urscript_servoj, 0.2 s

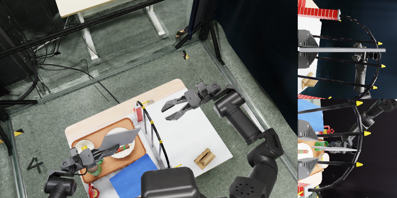R joints -44 -44 46 -79 -44 0 86, 440 -65 304, -31 91 -26, 95 32 0, 37. L joints 16 54 -14 -94 51 -24 -57, 346 186 206, 35 -94 -2, -93 -35 11, 6. Camera 17 39 1359, 44 -3 -90, -11 -99 -2
servoj([-0.7749, -0.7666, 0.8048, -1.3758, -0.7742, -0.0004, 1.5010]) # right
rq_move(168) # right
servoj([0.2872, 0.9459, -0.2454, -1.6441, 0.8825, -0.4180, -0.9964]) # left
rq_move(240) # left

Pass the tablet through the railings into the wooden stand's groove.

rq_move(170) # right
servoj([0.2243, 0.9164, -0.2621, -1.5981, 0.8416, -0.4386, -1.0343]) # left
rq_move(255) # left
